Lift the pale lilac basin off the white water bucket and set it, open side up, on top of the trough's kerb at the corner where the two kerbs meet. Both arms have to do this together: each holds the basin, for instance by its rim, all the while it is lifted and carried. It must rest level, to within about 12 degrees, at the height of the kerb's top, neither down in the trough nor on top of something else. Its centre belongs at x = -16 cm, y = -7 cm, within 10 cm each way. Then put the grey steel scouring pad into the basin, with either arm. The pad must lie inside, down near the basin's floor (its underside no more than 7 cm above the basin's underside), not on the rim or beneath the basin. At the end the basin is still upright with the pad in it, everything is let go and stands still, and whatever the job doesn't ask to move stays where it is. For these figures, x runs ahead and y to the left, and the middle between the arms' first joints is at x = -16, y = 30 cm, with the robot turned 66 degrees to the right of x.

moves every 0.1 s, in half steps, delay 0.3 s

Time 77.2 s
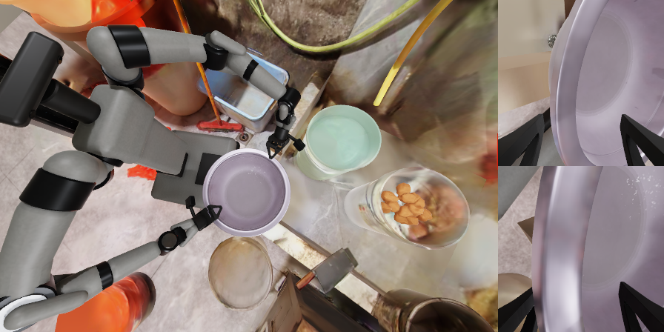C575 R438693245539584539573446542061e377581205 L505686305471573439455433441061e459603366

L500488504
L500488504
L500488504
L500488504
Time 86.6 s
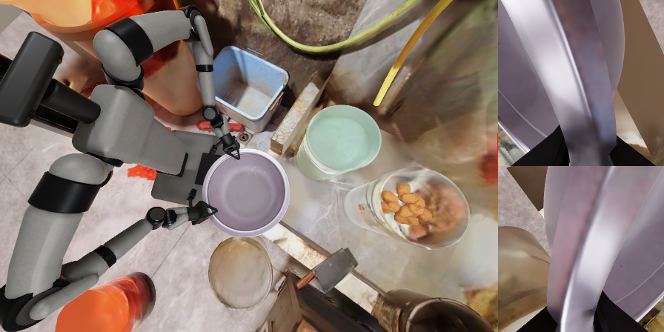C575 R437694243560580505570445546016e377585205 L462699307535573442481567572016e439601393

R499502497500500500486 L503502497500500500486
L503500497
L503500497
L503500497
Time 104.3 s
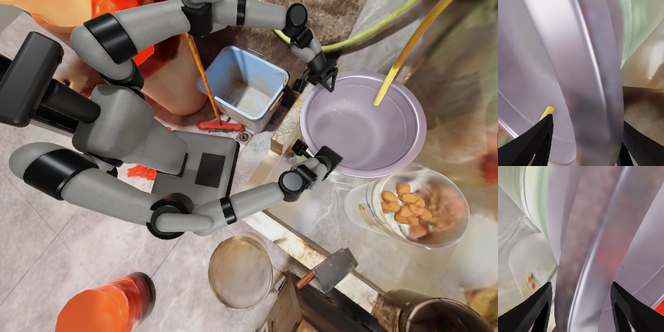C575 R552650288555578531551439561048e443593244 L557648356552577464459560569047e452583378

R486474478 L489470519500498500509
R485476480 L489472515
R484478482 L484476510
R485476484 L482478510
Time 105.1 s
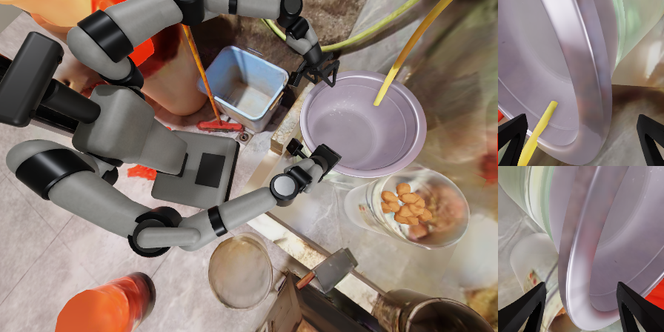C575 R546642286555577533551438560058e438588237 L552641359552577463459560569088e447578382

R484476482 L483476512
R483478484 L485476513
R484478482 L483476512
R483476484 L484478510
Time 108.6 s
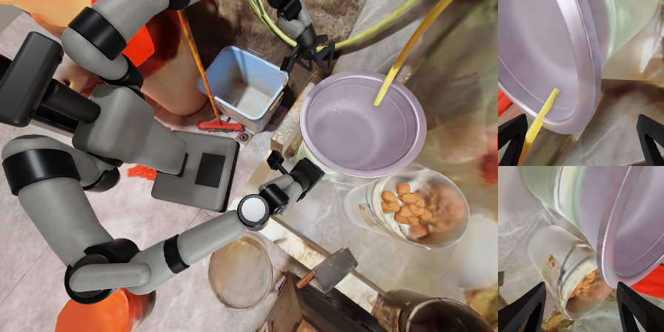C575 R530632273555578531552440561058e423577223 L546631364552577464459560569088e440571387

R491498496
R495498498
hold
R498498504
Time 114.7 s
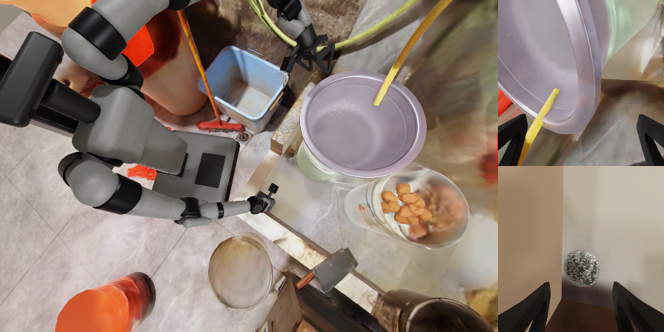C575 R490752262493594532582524449051e426645246 L546631364552577464459560569088e440571387

R501510503
R501510503
R499512502
R499514502
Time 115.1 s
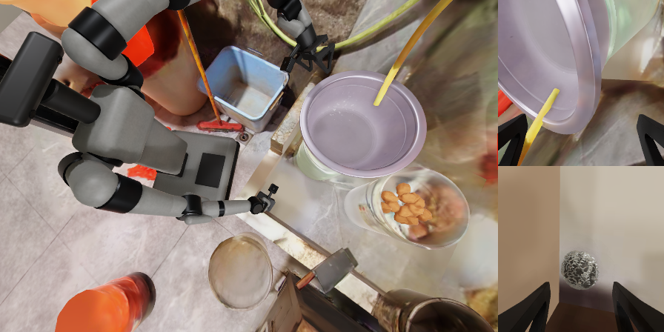C575 R490754262493594532582524448051e427645248 L546631364552577464459560569088e440571387

R499512502
R498512505
R499512506
R498510505
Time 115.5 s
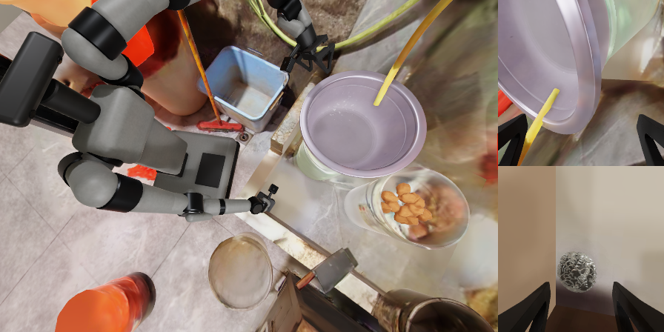C575 R490756261493595532582523448051e428646250 L546631364552577464459560569088e440571387

R495506506
R496504505
hold
hold
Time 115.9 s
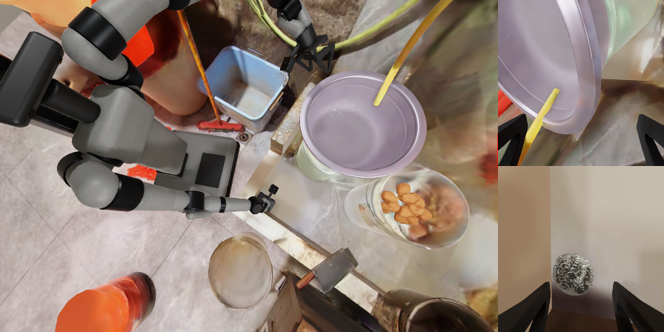C575 R490757262494595532582523448051e429647253 L546631364552577464459560569088e440571387

R497506503
R494508504
R492510507
R496508505498498499500
R498506505
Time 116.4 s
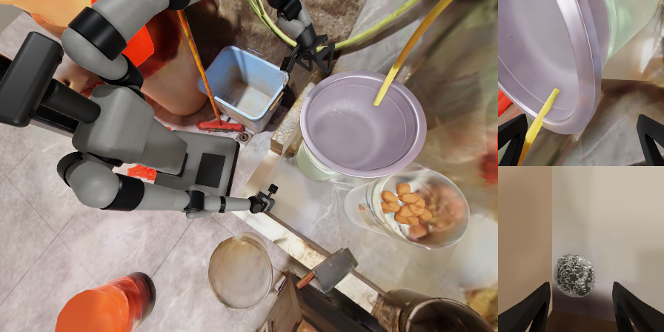C575 R490758262494595531583522448051e429647253 L546631364552577464459560569088e440571387

R503506503
R503508503
R498510508
R504504511
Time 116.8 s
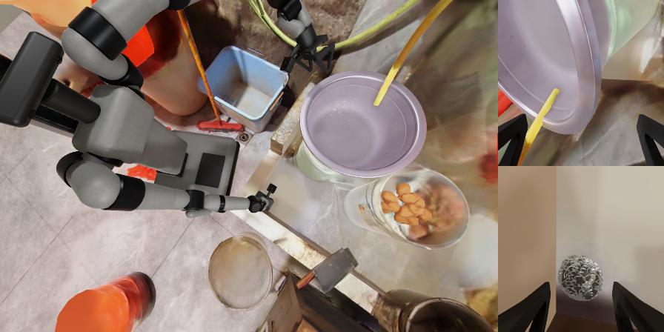C575 R488760262493595530583522448051e428648254 L546631364552577464459560569088e440571387

R504504511
R504506506
R504508506501498498500
R503508508
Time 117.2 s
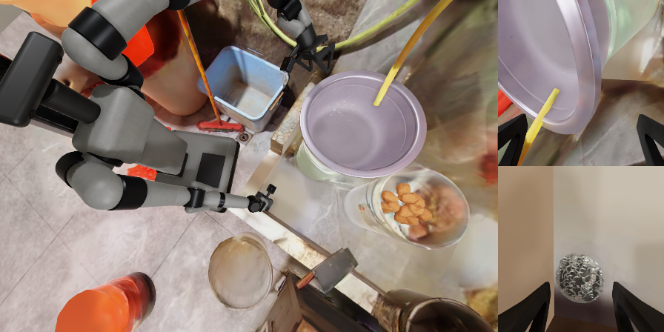C575 R487762262493595530583522448051e427651258 L546631364552577464459560569088e440571387

R502504510501498498500
R502502510
R501502507
R501502507
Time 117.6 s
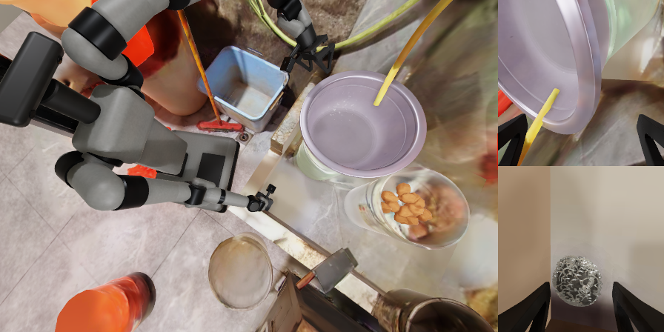C575 R487763262494595529583521449051e427652261 L546631364552577464459560569088e440571387

R501502507
R501502507
R501500507
R503500503
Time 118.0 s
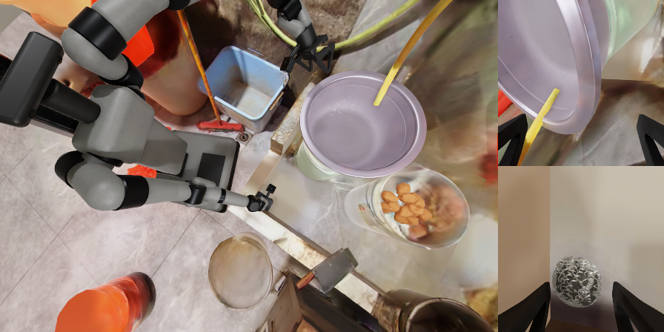C575 R488763262495595529583521449051e427652262 L546631364552577464459560569088e440571387

R503500503
hold
hold
R504504502499502497500
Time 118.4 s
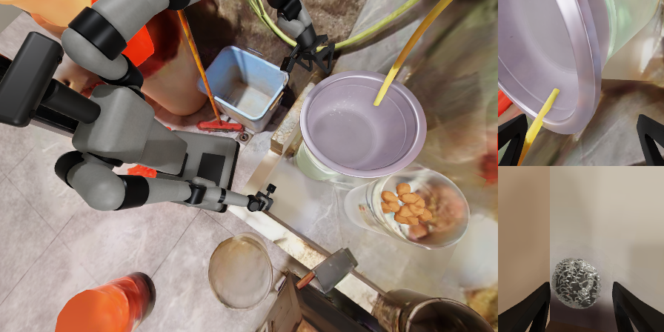C575 R488763262495595529584520449051e427652262 L546631364552577464459560569088e440571387

R506506501496504494500
R505506498497504497500
R501506494497502497500
R502508490495502496500
R501508489495502496500
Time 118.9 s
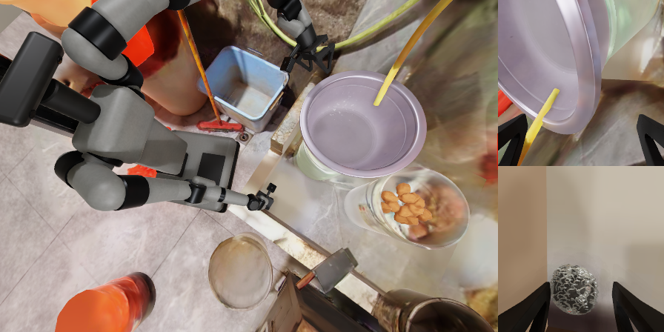C575 R489763263498596529583518448050e427652263 L546631364552577464459560569088e440571387

R501508489494502495500
R504508486492502494500
R502508486492504494500
R502508486493504492500
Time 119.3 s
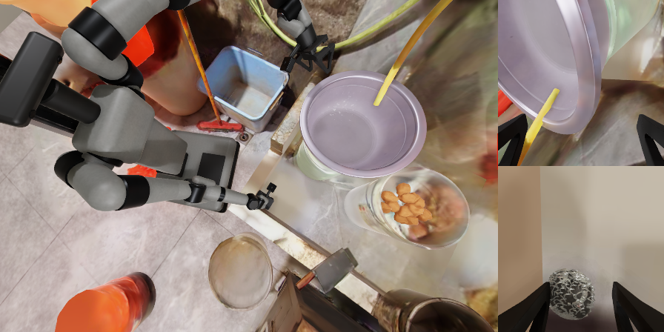C575 R490764263500596528583515447050e426652263 L546631364552577464459560569088e440571387

R501508487493504492500
R500508487492504494500e484514506
R500508485492504494500
R501504483494502495500
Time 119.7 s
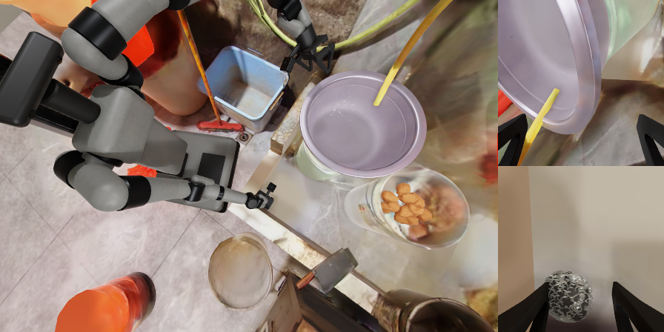C575 R491765263506597525583509445050e424655265 L546631364552577464459560569088e440571387

R495506487
R492506488
R496504485
R496502485
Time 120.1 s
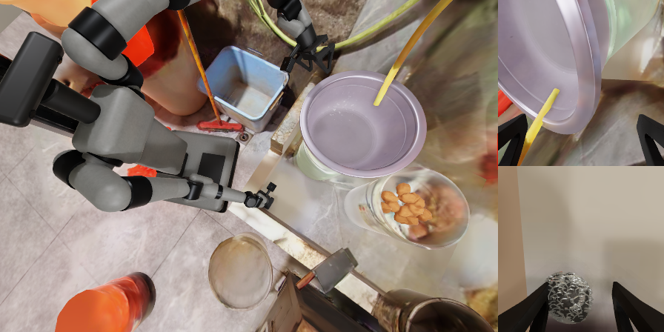C575 R492765262510597522583504444050e422657266 L546631364552577464459560569088e440571387

R498502486
R493504492e503498497
R498502490
R494504493e503498497
R499500493
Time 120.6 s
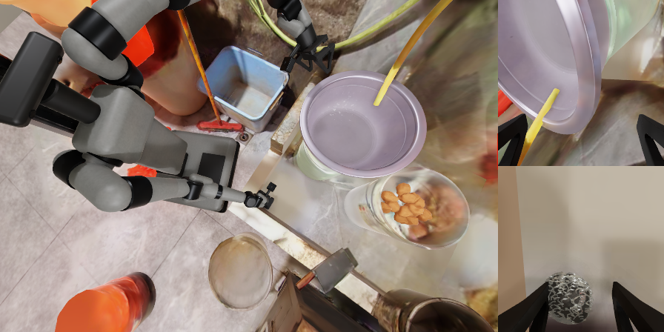C575 R492765262511597522583503444050e421657266 L546631364552577464459560569088e440571387

R500498496
hold
Re505496498
Re508494497
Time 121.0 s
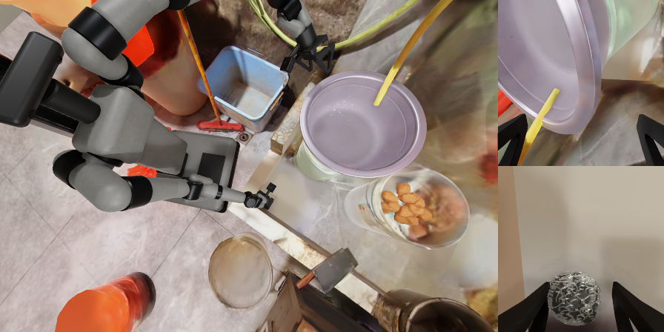C575 R492766262511597521583503444050e421657266 L546631364552577464459560569088e440571387

Re508494497
R500500500502500501460e508494497
R499500502502500501460e508494497
R501500503500500500465
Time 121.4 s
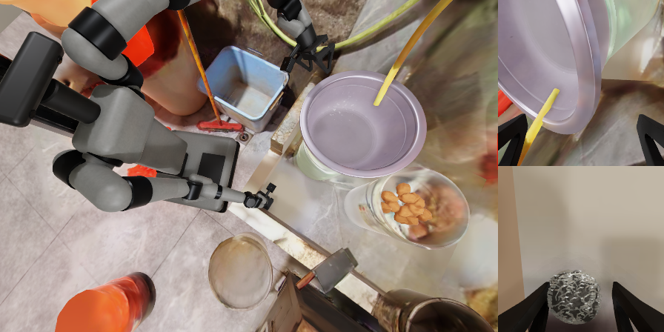C575 R492766261511597520583503444050e421657266 L546631364552577464459560569088e440571387

R505498502500500500474
R504498502500500500474
R501500503501500498474e499500502
hold
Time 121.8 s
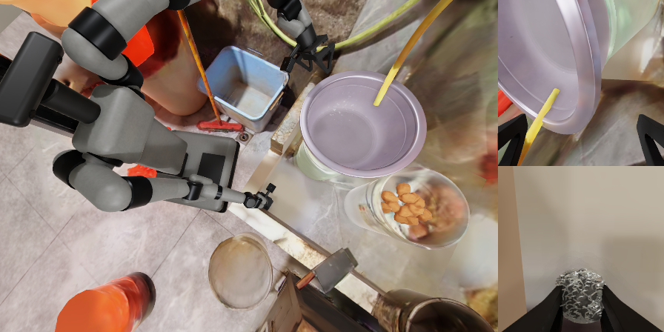C575 R491766261510597521583503444027e421657266 L546631364552577464459560569088e440571387

hold
hold
R504498500
R503498499
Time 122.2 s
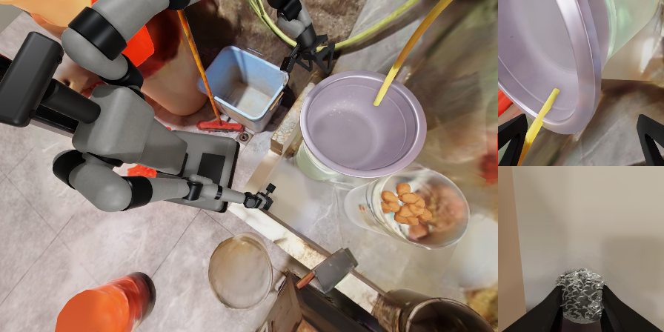C575 R491766261510597520583503444027e421657266 L546631364552577464459560569088e440571387

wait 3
R502488501500500500504
R503476499
R501474498
R496478498
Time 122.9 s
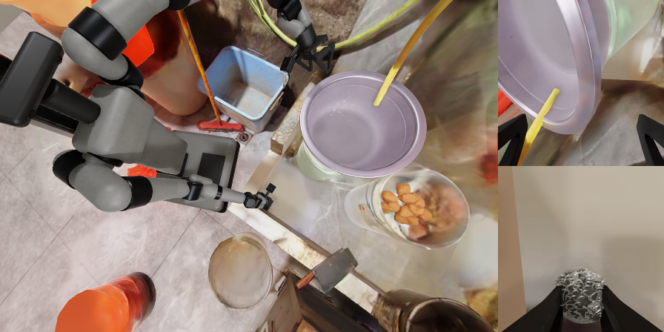C575 R491766261510597521583503444027e421657266 L546631364552577464459560569088e440571387

R498476499
R502472496
R500482496
R500484496497500501490
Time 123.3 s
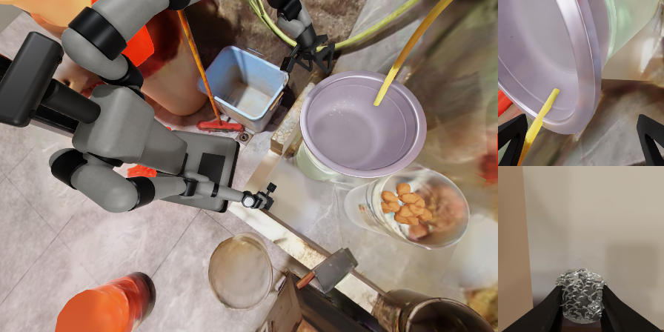C575 R492760261510597522583504444028e413662270 L546631364552577464459560569088e440571387

R498478495
R504470495499500502504
R503470493
R501472494
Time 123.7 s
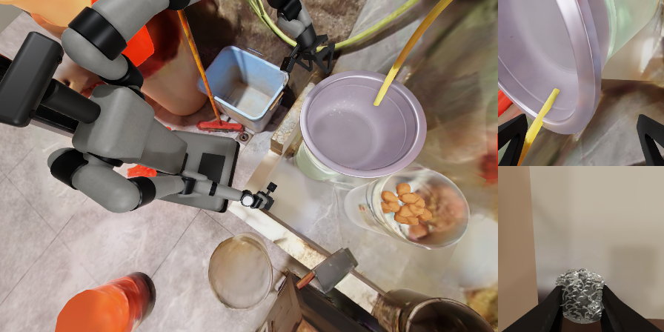C575 R493756261510597522583504444027e410664272 L546631364552577464459560569088e440571387

R501472494
R499486493
R497484492
R497478492e484506493
